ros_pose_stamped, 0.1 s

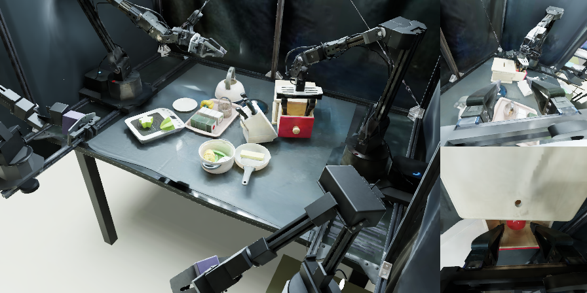R 106 -209 71, 0 0 -100, 41 -91 1, 56. L 117 90 241, 27 -95 -18, -91 -31 28, 59. Camera -948 -481 799, 68 37 -63, 48 -88 0
right_pose: {position: {x: 0.1056, y: -0.2089, z: 0.0707}, orientation: {x: 0.977, y: 0.212, z: 0.001, w: 0.003}}
right_gripper: {position: 0.0562}
left_pose: {position: {x: 0.1167, y: 0.0896, z: 0.2409}, orientation: {x: 0.671, y: -0.370, z: 0.452, w: 0.456}}
left_gripper: {position: 0.0594}

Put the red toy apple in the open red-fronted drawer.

right_pose: {position: {x: 0.1049, y: -0.2084, z: 0.1031}, orientation: {x: 0.977, y: 0.211, z: -0.001, w: 0.006}}
right_gripper: {position: 0.0557}
left_pose: {position: {x: 0.1167, y: 0.0896, z: 0.2410}, orientation: {x: 0.671, y: -0.370, z: 0.453, w: 0.456}}
